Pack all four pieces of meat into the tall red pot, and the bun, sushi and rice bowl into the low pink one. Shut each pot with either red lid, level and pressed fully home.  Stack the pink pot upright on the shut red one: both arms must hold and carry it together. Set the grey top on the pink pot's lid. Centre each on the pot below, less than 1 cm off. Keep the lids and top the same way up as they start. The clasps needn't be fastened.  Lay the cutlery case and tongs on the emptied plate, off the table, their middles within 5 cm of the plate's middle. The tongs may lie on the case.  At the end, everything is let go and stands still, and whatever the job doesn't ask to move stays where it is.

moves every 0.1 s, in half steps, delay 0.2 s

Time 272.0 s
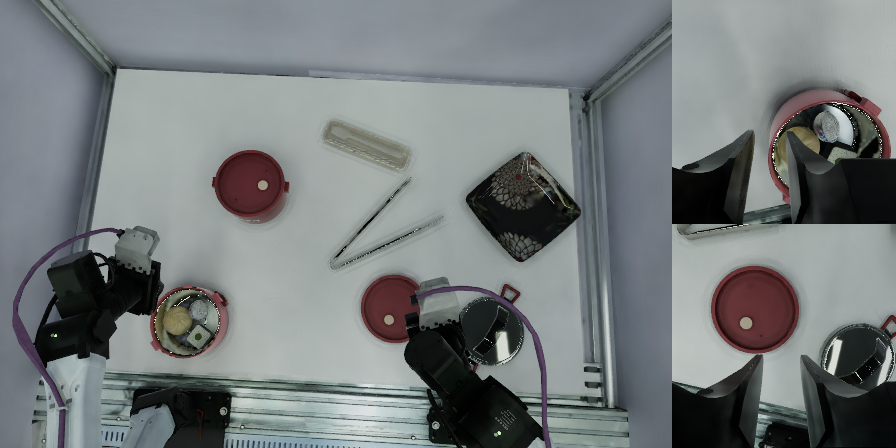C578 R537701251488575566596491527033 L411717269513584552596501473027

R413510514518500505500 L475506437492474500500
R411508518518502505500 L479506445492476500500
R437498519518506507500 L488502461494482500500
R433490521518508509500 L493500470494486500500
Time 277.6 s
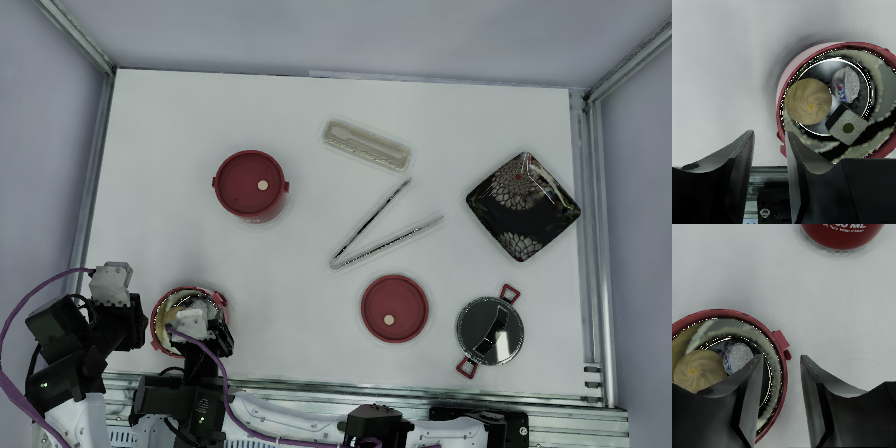C578 R438721256487542590599499515033 L404720253501587550600501496027

R508536502510506500500 L512562497
R502532502508506502500 L510568496
R500526502508504504500 L506558498
R500526502508504504500 L504548504
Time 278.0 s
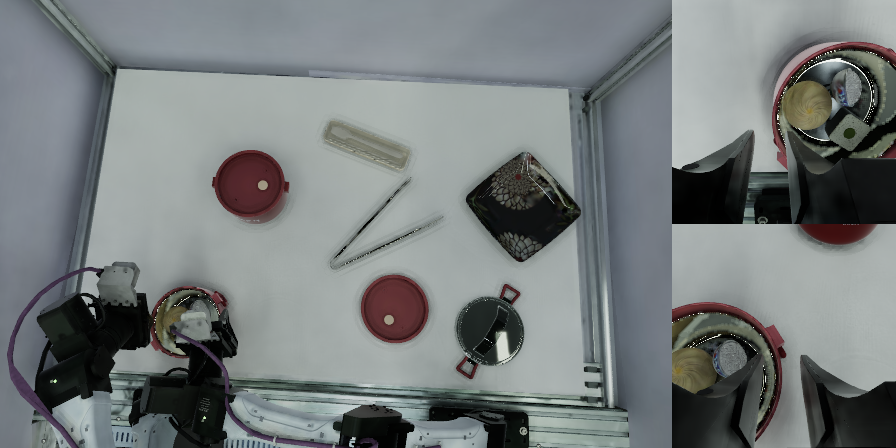C578 R439726256489540591599496514033 L405724253501587549600501495027

R502526500506504502500 L502540504
R500516500506504502500 L502538502
R498506502506504504500 L502530500
R500502502506504502500 L504524498
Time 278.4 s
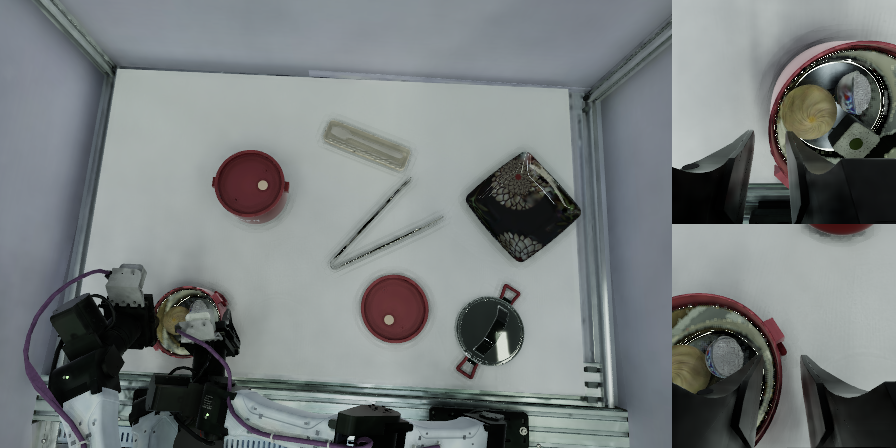C578 R439730256489540591599497514033 L406730253500587549600502496027

R502500502506504502500 L504520498
R502500500506504500500 L504520496
R502500502506504500500 L506520494
R504500502506502500500 L506522492
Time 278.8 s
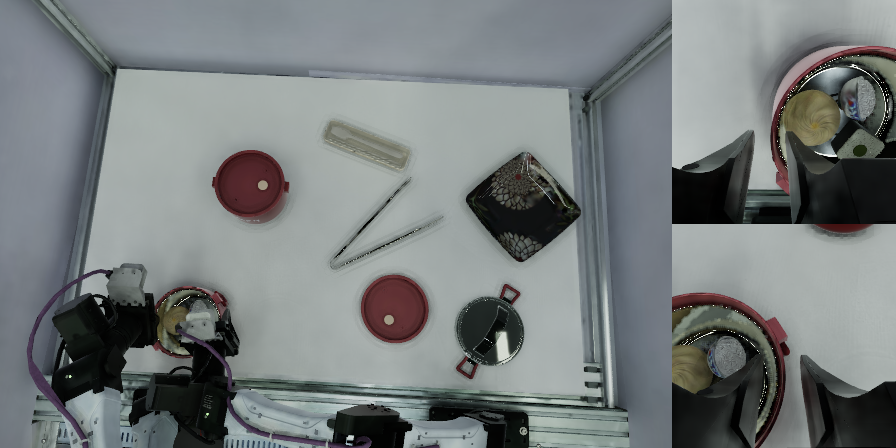C578 R439731256488540591599498513033 L405731254500586550600503496027

R504498502506502500500 L508522492
R502494502506502500500 L508522492
R502490502508502500500 L508522490
R502488502506502500500 L508522490
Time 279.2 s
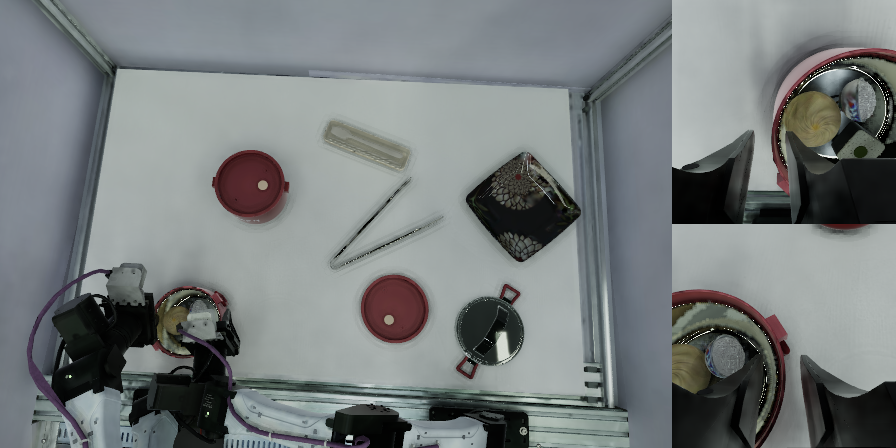C578 R439732256489540591599498513033 L405731254500586551600503496027

R502488502506502500500 L508522490
R504488500506504500500 L508522490
R504488502506502500500 L508522490
R504488502506502500500 L506518492
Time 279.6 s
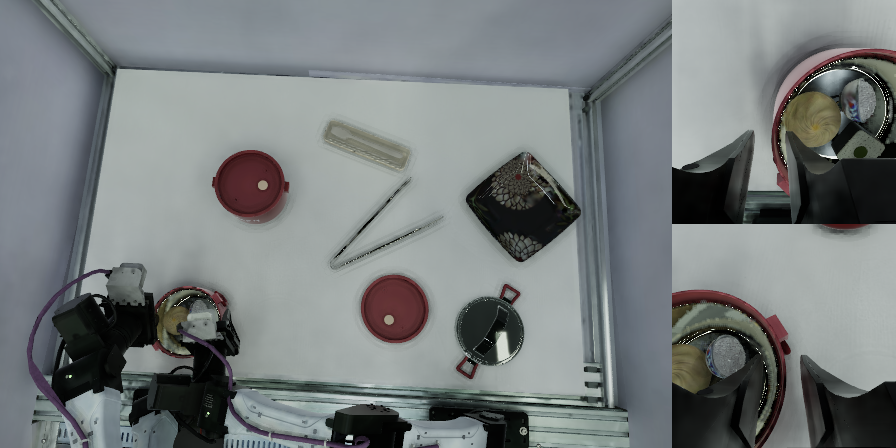C578 R439732256488540591599498513033 L405731254500586551600503496027

R504488502506502500500 L504510496
R504488500506502500500
R504488500506502498500
R504488500506502498500
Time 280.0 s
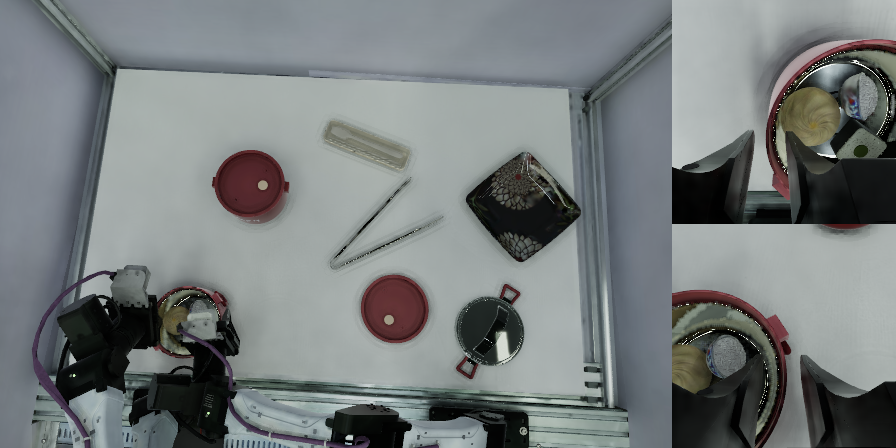C578 R438732256488540591599499513033 L406733253500587549600502496027

R504488500506502500500
R504488500506502500500
R504488500
R502488500
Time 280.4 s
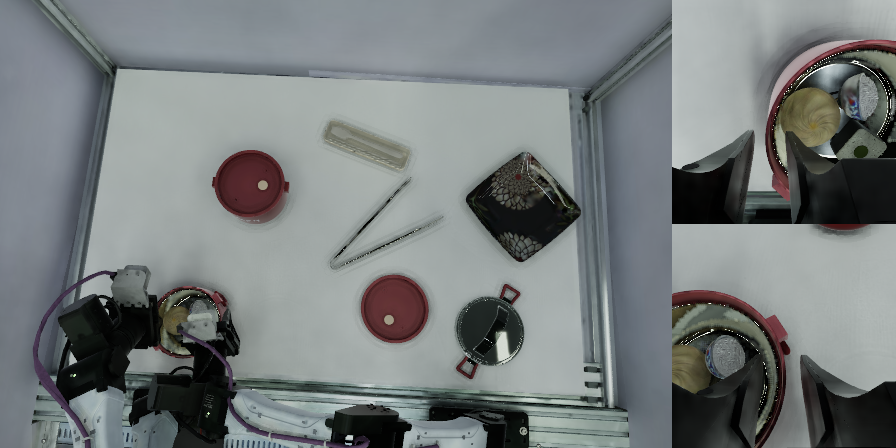C578 R439732256489539591599498513033 L406733253500587549600502496027

R502488500
R502488500
R502488500
R502488500
R502488500
R502488500
R502488500
R502488500
R502488500
R502490500
R502490500
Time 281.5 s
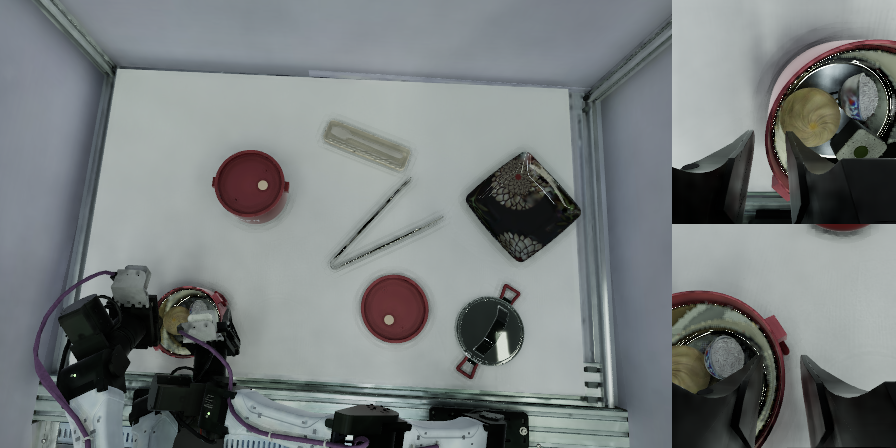C578 R439732256489538592599498513033 L406733253500587549600502496027

R502492502
R500494502
R500494502
R500494502
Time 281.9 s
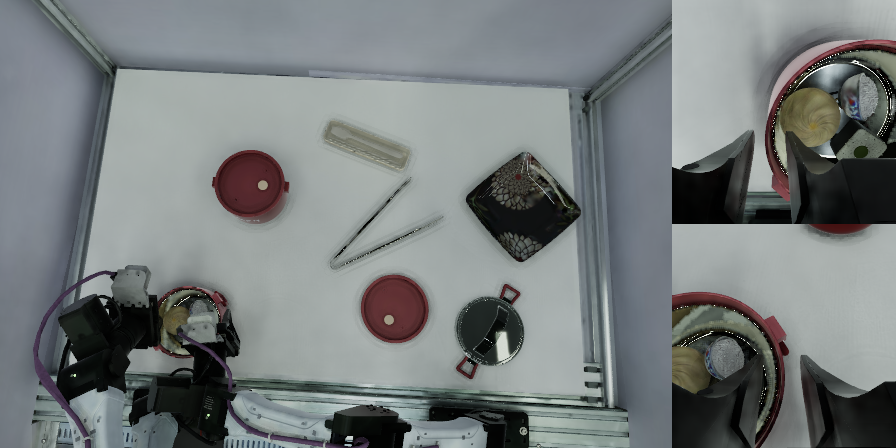C578 R439732256489537592599498512033 L406733253500587549600502496027

R500494502
R500494502
R500494502
R500494502
R500494500
R500494500
R500494500
R500494500
R500494500
R500494502
R500494500
R500494500
R500494500
R500494500
R498500502498498500500
R496508504496490500500
R494516508494484498500
R492516508492482500500
R484500503492484502500
R488502503492488502500
R490500502492490502500
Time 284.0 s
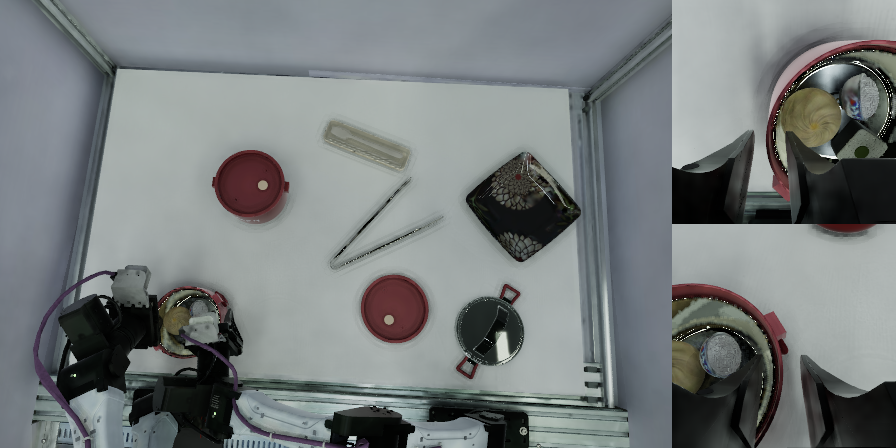C578 R439734256486537592599496516033 L406733253500587549600502496027

R492500502492492502500
R494498502492494502500
R496498502492494500500
R496498502492494502500
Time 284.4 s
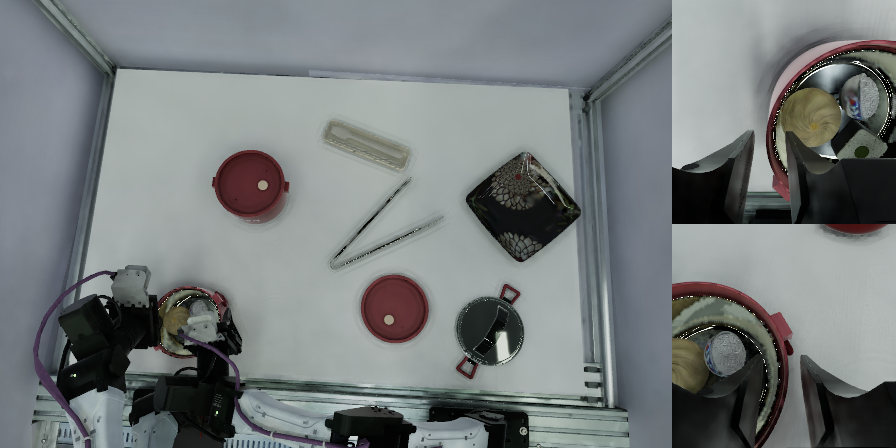C578 R438734256484537592598497519033 L406733253500587549600502496027

R496498502492494502500
R496498502492496502500
R498498502492496502500
R498498502492496500500
R498498502492496500500
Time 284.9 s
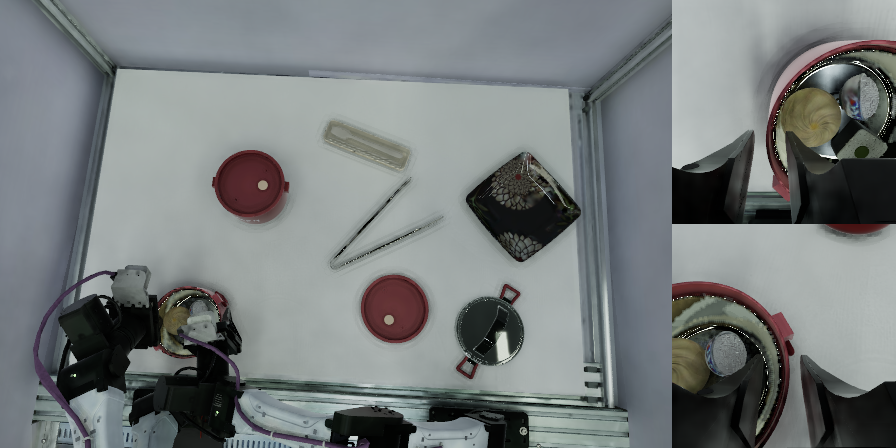C578 R438734256483537592598497519033 L406733253500587549600502496027

R498498502492496500500
R498498502492496500500
R498498502492496500500
R498498500492496500500
R500496500494496500500
R500494500 L498504500
R500494498 L496512500
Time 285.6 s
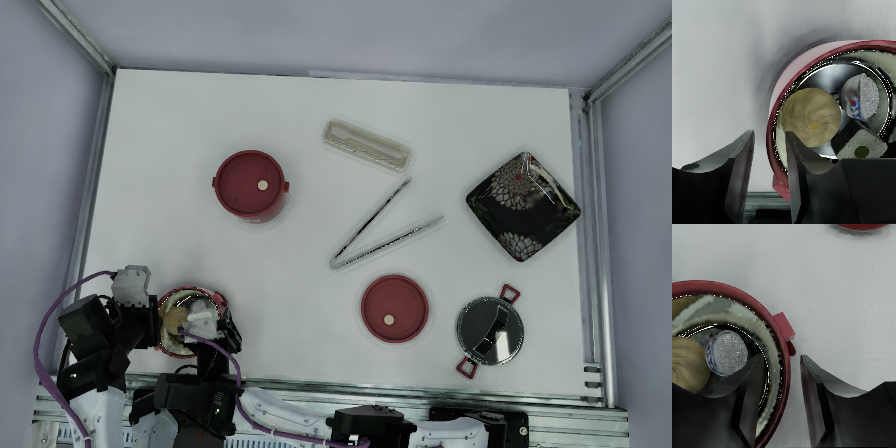C578 R438735256482539590598498520033 L406733253500587549600502496027

R502492500 L496518500
R502492500 L494512502
R502492500 L494506504
R502492500 L494498506
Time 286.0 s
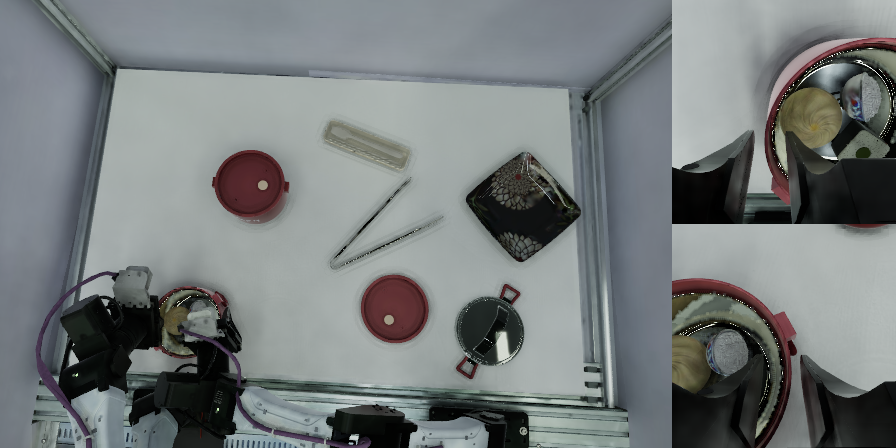C578 R438735256482540590598498521033 L406735253500587549600502496027

R502492500 L496498504
R502492500 L496498504
R502492500 L496500502
R502492500
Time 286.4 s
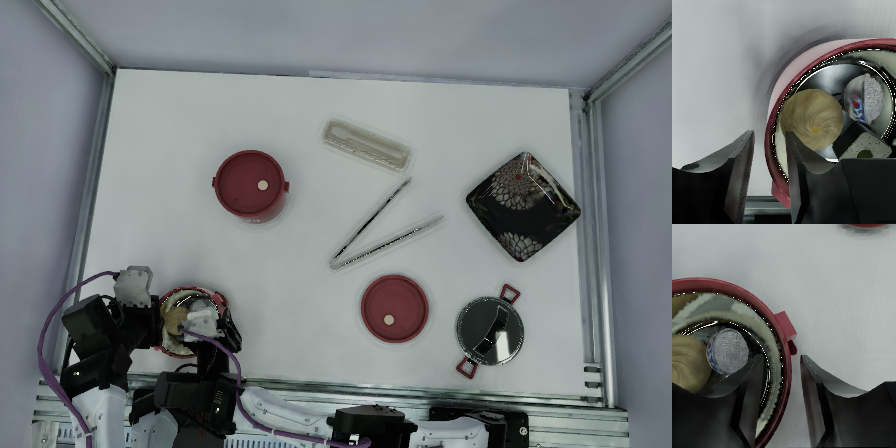C578 R438735256481541590598498521033 L406736253500587549600502496027

R502492500 L496498502
R502492500
R502492500
R502496500
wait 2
R502504500
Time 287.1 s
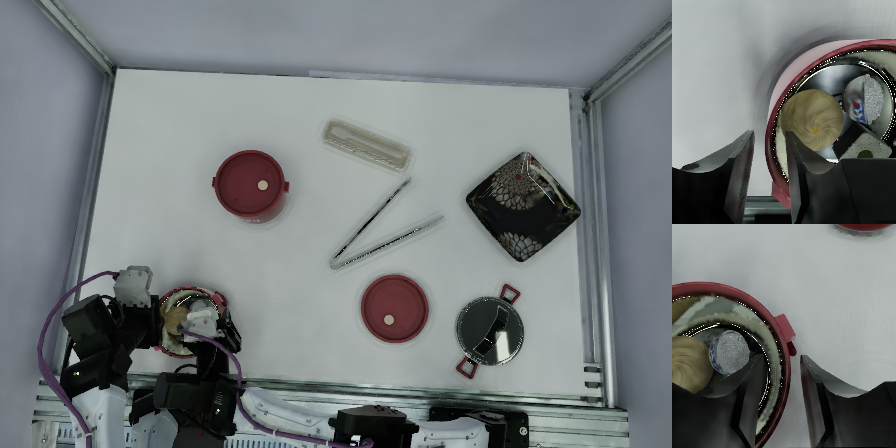C578 R438734256481540590598498521033 L406735253500587549600502496027

R502504500
hold
hold
hold
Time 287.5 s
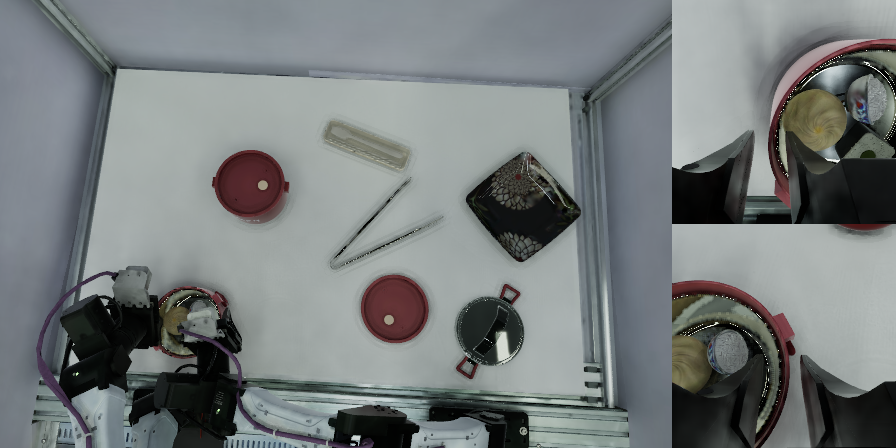C578 R438734256481540590598498522033 L405735253500587549600503496027

hold
R498500500502502500467 L502500502502500498472
R498500502502502500467 L502500500502500498472
R498500502502500500479 L502500500502500498482
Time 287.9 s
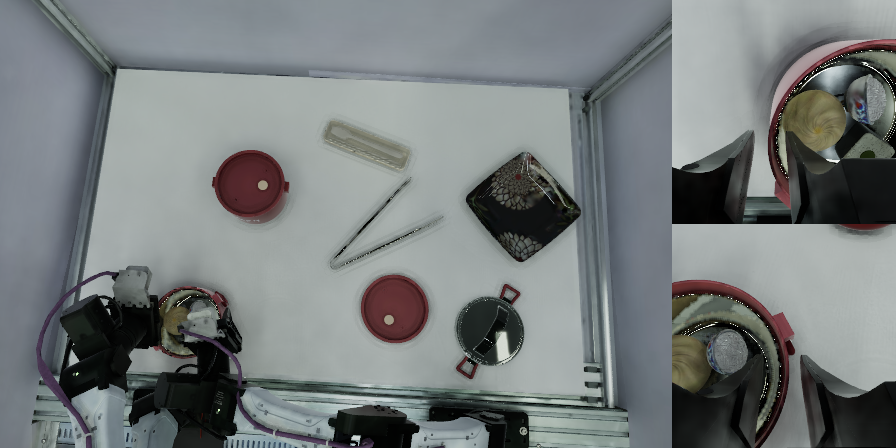C578 R438734256481540590598498522027 L406735253500587549600502496023

R500506498500500498491 L498500500500500502492
R498506498500500498491 L498500500500500502492
R498506498500500498491 L498500500500500502492
R498506498
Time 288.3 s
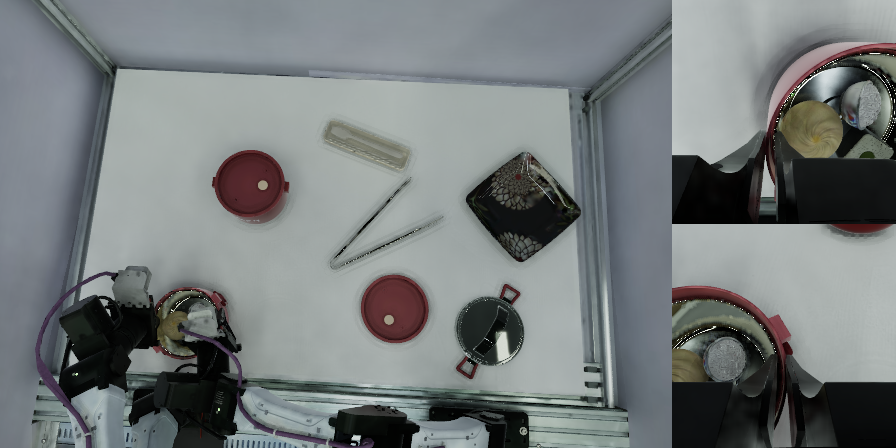C578 R438733257482540590598498521009 L406736253501587549600501496009

R498506498
R498506498
R498506498
R500506498
R500506500
R500506500
R500504500
R500504500
R500504500
R500506500
R500506500
R500506502
R500500502 L498496500
R500496502 L498492500
R500486500 L498480500
R498474500 L498468500
R500456502 L498450502
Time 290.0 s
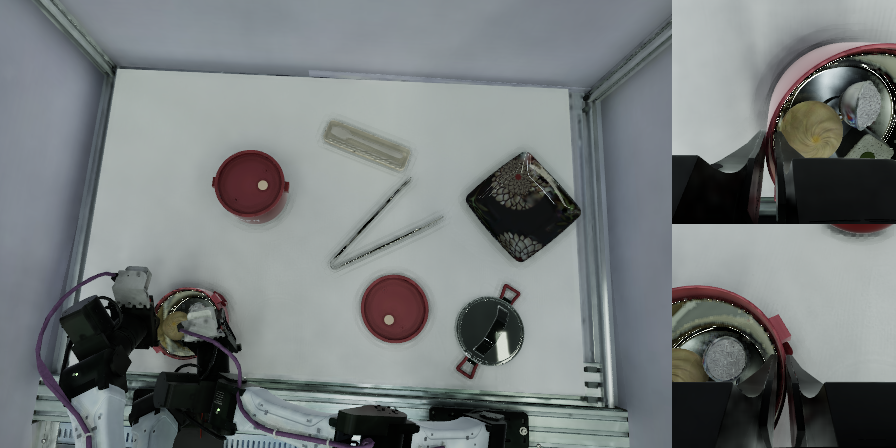C578 R438733256482540590598498521009 L406736253501587549600501496009

R498440502 L498432504
R498424504 L498416506
R504414506 L502410508
R513408513 L511404513
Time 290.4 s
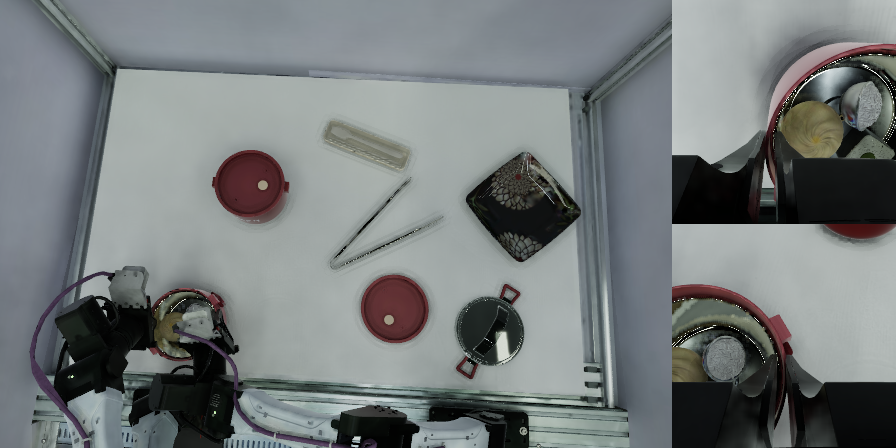C578 R437729256481540590598497521009 L405732253499587549600502497009

R519404521500500500491 L519402521
R528404535500498500491 L526402533502498494492
R532404546 L532404542502496492492
R535404558500494498491 L537406552502492492492
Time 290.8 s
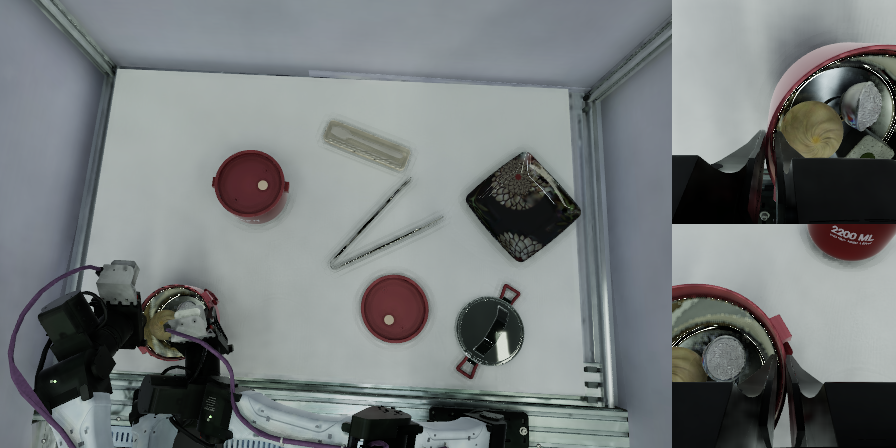C578 R437718257481540590598499521009 L405720254498587549600505496009

R537404566500492498491 L539406558502490494492
R540406572500490498491 L541408564502488496492
R540406576500488498491 L543408566502486496492
R538418578500488498491 L541418566502486496492
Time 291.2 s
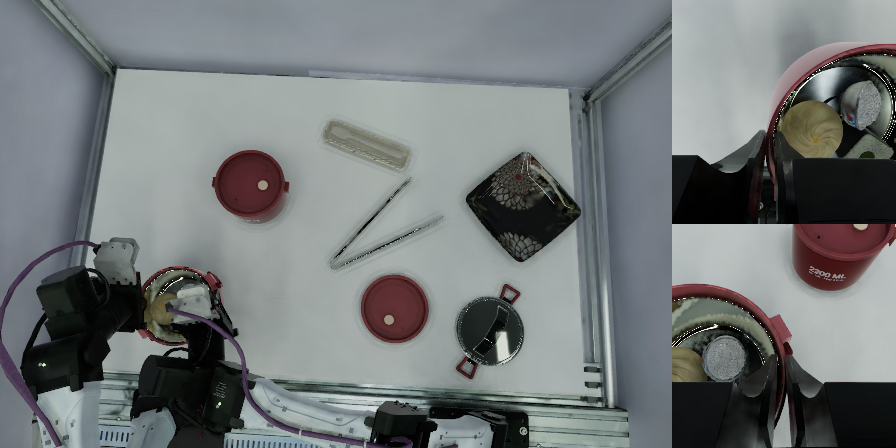C578 R442707266481540590598499521009 L410708263499587549600503495009

R536426578500486500491 L539428564502484496492
R525444561502488500491 L528446547502484496492
R525452563502488502491 L531452551502486496492
R527456569502488502491 L533456554502486498492
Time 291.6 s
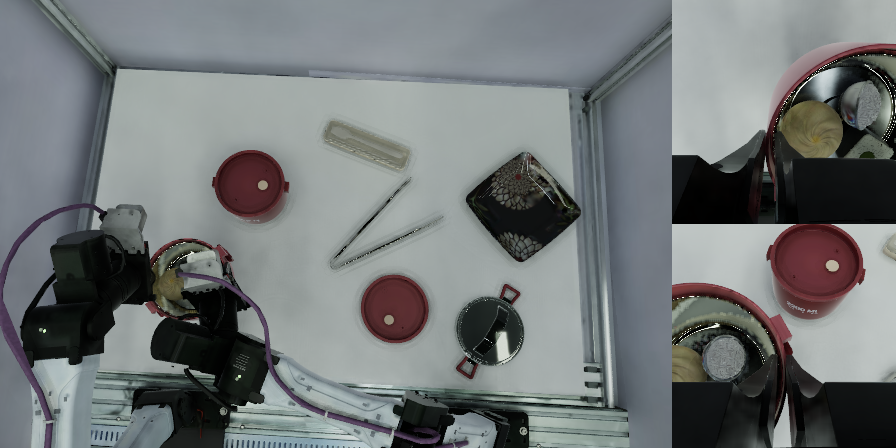C578 R449697277480541589597498523009 L417699274499588548600503497009

R523460563504490504491 L531460551502486498492
R529466571504490504491 L537466558504486498492
R530470575504488504491 L537470560504486498492
R525472567506490506491 L533472554504486498492
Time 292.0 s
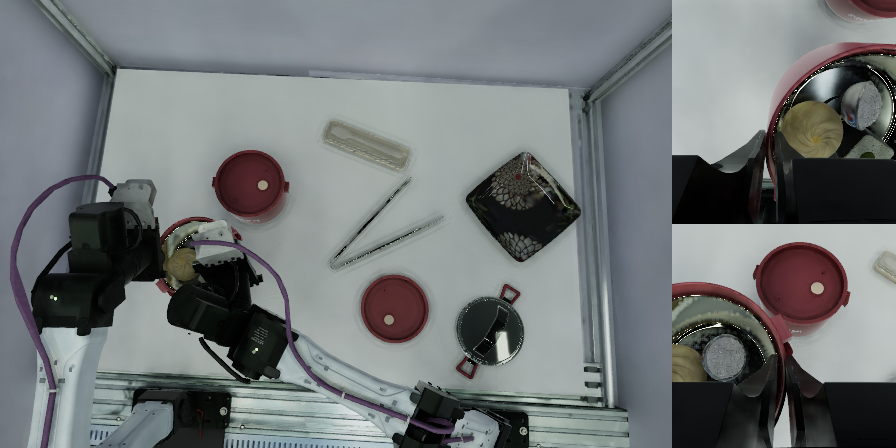C578 R453693287477543587596497526009 L422695282498588547600503500009

R530474577506490506491 L537474564504488498492
R530478579506490506491 L539476566504486498492
R525476571506490506491 L533476558506488498492
R530478577506490506491 L537478564506486498492
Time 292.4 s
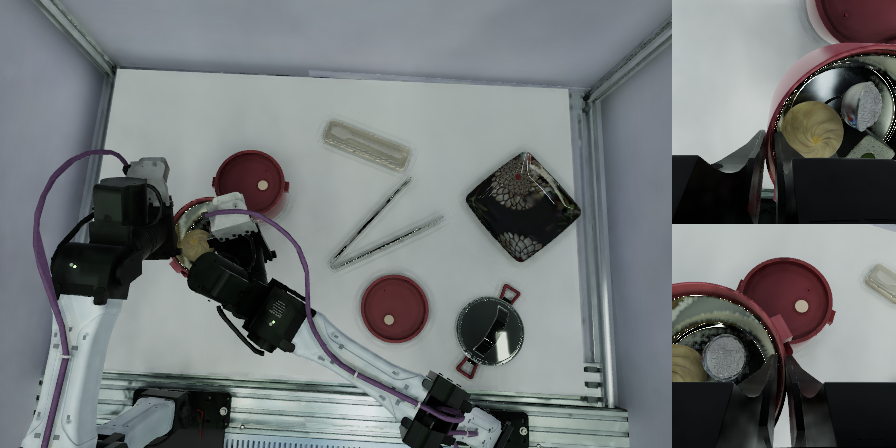C578 R458693296475544586596497529009 L427695291496588547600503503009

R528480579508488506491 L537480564506486498492
R524478573508490508492 L531478559504486500492
R524486579508490508492 L533484562506486500492
R518492573508490508492 L527490557504486500492
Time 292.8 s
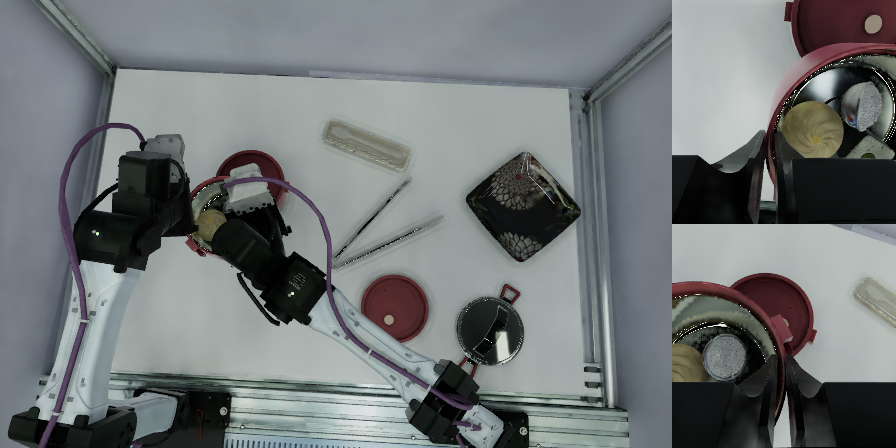C578 R465693307473545585595497532009 L433695300496588547600502505009

R509494568508490510492 L519490551504484502492
R503500564508490510492 L512496547504484502492
R497502556508490510492 L508500540504486502492
R492500548510490509492 L506498532504486504492
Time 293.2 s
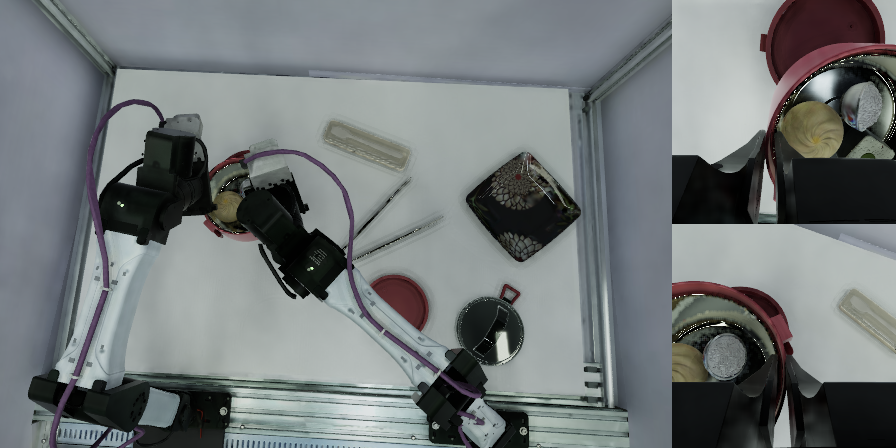C578 R471693315472546584594496533009 L440696309496588547600501506009

R490494545513492511492 L503492530506488504492
R490492541512494509492 L499490528506488504492
R490494537513494511492 L497492526506488504492
R488500535511494511492 L497498524506490504492
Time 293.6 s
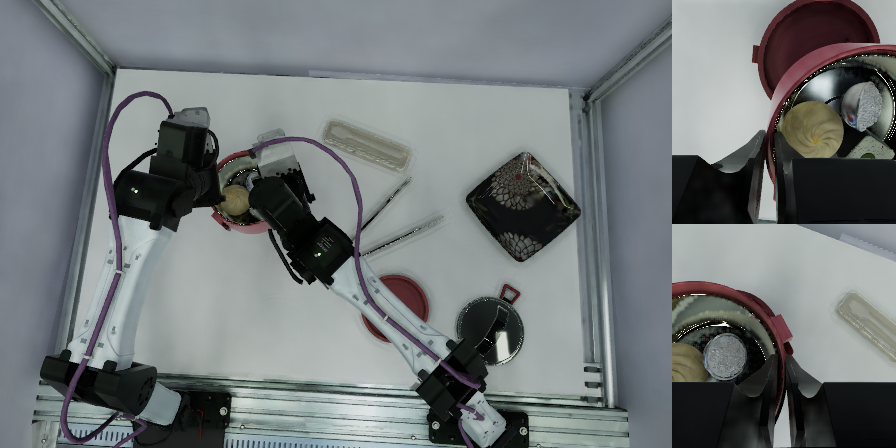C578 R473696319470547583593497535009 L442699312495589546600501508009

R490502533510494509492 L497500522506490502492
R487504531510496509492 L495502520506490502492
R487506527510496509492 L495504516506490502492
R485506525510496509492 L495504514504492502492
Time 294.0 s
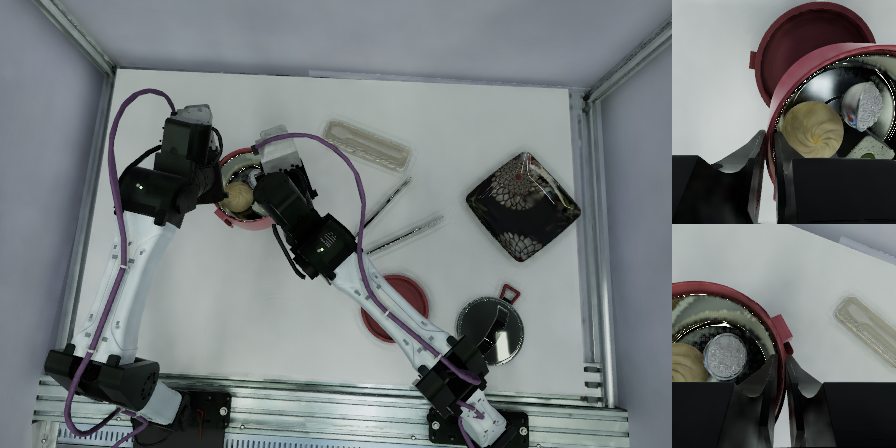C578 R473697321469546583593497536009 L442699314495589546600501509009

R487506523508496510492 L495504512504492502492
R487502521508496510492 L494502510504492502492
R487502519508496510492 L496500510504492502492
R487502519508496510492 L494500508504492502492
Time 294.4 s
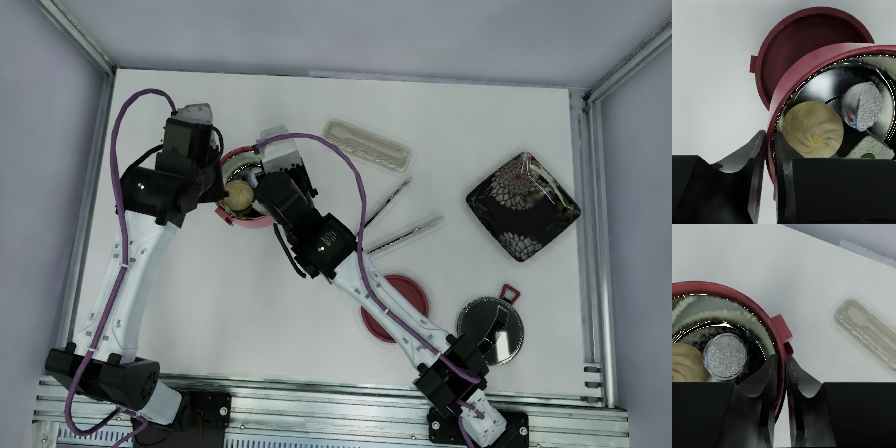C578 R473698322469545584593497536009 L442700314494588547600502510009

R487500519508496510492 L494498508504492502492
R489498517506498508492 L496498508502492500492
R489496517506498508492 L496496508502492500492
R489496517506498508492 L496496508502492500492
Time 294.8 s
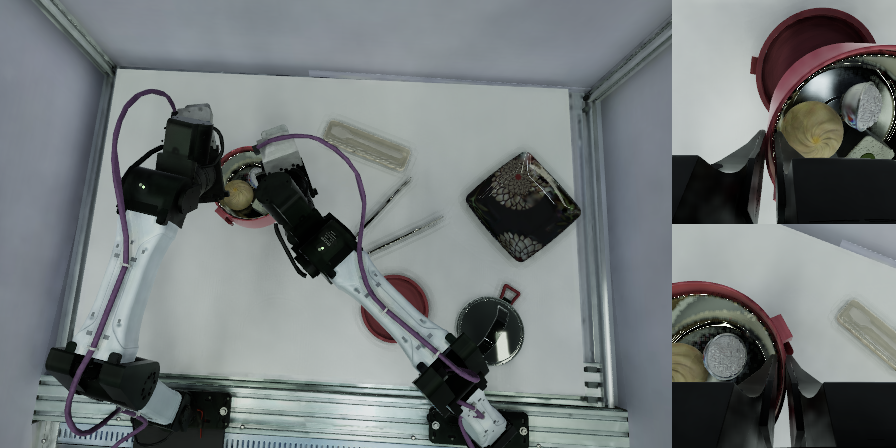C578 R473698322468545584593497537009 L442701314494588547600502510009

R489496517506498508492 L496496508502492500492
R489496517506498508492 L496496508502492500492
R489496517506498508492 L496496508502492500492
R489496517506498508492 L498496508504494500492
R489492515508498508492 L498492506504494500492
R491488512508498508492 L500488506504496500492
R494488508506500506492 L502488504
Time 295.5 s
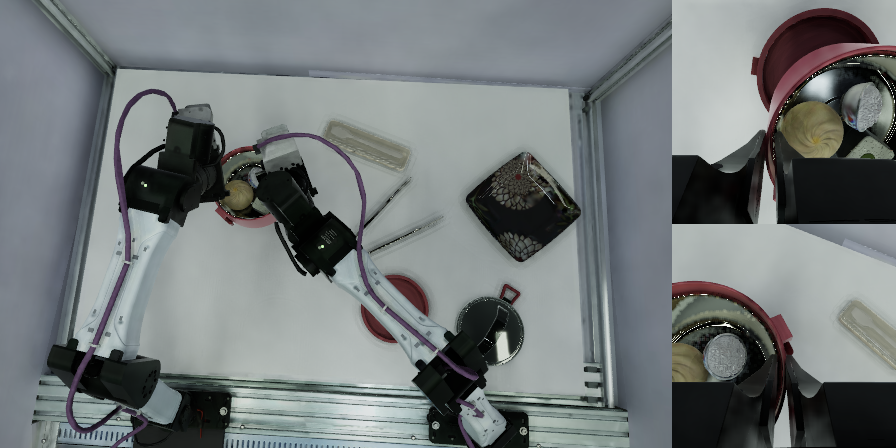C578 R472699323467545583593498538009 L442702315492588547599503511009

R494488506506500506492 L502490502
R496490506504500506492 L502492500
R496492504504500506492 L502492500
R496492504504500506492 L502492500
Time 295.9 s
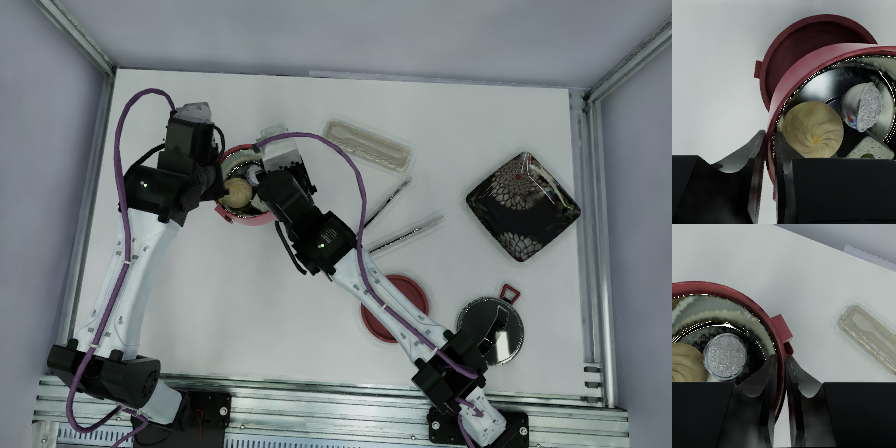C578 R472699324467543584592498538009 L441701315491588548599503512009

R496492504504502506492 L502492500
R496490504504502504492 L504492500
R498490504 L504492500
R498490504 L504492500
R498490504 L504494500
R498492502 L504494498
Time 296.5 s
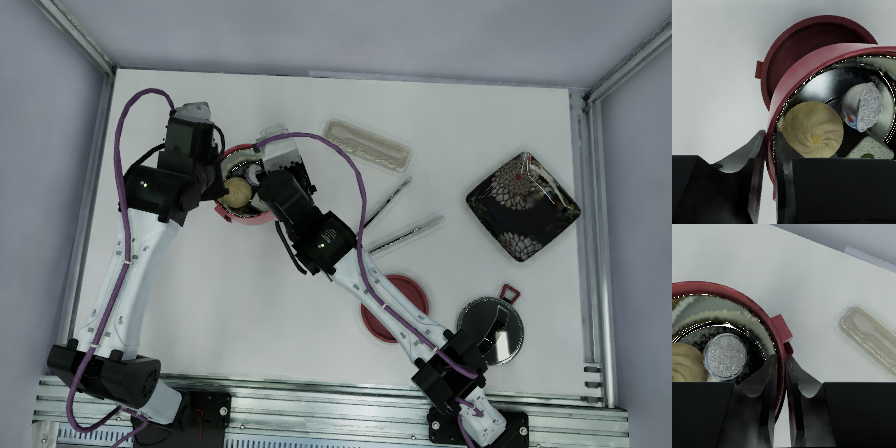C578 R472699324466543584592498538009 L441701316491587548599504513009

R498494502 L504496498
R498494502 L504496498
R498494502 L504496498
R498494502 L504496498
R498494502 L504496498
R498494502 L504496498
R498494502 L504496498
R498494502 L504498498
R498494502 L504498498
R498494502 L504498498
R498496502
R496498506 L498500504
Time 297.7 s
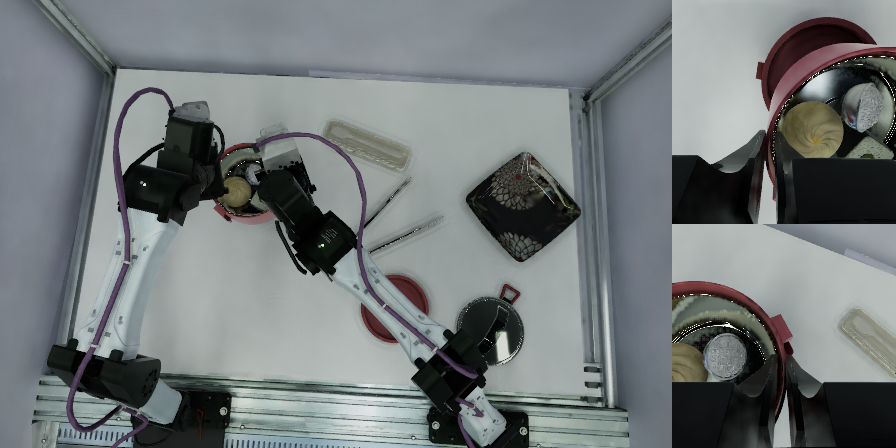C578 R472699324466542584592498539009 L441700316490587548599504513009

R492500510 L496504508
R485508523 L489512521
R478516533 L485520531
R479518531 L489520527
R487524525 L495528522
R495524518 L499526518500506498492
R497520518 L501524520502508498492
